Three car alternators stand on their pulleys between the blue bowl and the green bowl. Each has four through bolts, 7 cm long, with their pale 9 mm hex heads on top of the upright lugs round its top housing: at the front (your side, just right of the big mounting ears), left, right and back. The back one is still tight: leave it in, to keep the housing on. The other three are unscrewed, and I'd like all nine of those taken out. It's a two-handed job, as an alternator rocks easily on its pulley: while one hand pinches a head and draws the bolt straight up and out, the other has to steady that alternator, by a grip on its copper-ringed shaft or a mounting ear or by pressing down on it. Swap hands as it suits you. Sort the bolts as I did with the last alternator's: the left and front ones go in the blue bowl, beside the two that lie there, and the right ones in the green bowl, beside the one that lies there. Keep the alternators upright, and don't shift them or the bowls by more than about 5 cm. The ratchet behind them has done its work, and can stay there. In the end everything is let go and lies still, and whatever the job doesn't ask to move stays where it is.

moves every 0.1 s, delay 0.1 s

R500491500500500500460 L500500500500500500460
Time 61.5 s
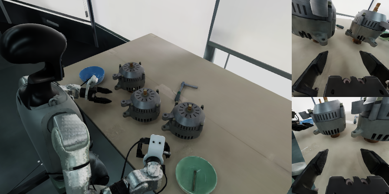C543 R508661362506530595599514490082e465640297 L461660422597524506511479403082e384647388

R500483501500500500460 L500500500500500500460
R500469504500499500460 L500500500500500500463
R499461506500499500467 L500500500500500500482
R499466506500499500479 L500500500500500500493
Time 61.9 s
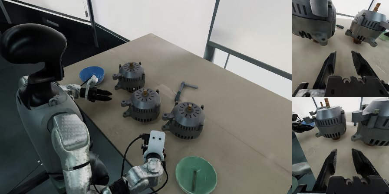C543 R508654363505531595599513491031e467638296 L461660422597524506511479403037e384647388

R498466511500499500492
R498466516
R497462519499499500500
R497474513
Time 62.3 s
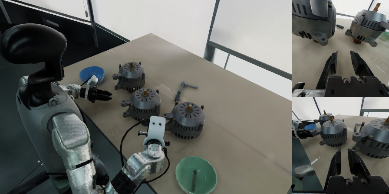C543 R508642368504531595599511492017e473635296 L461660422597524506511479403033e384647388

R496477516498499501500
R496477522498499501500
R496478521
R494485523497498501500 L498494500
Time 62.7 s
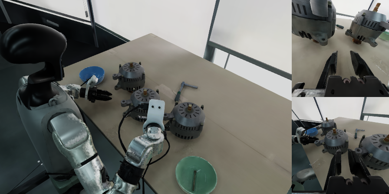C543 R507632375504532595599510493017e482633301 L461660422597524506511479403033e384647388

R495486527497498501500 L495489500
R494485533496497500500 L491478502501500501500
R495489534495498501500 L489471504
R494494534495498502500 L492464507502500501500
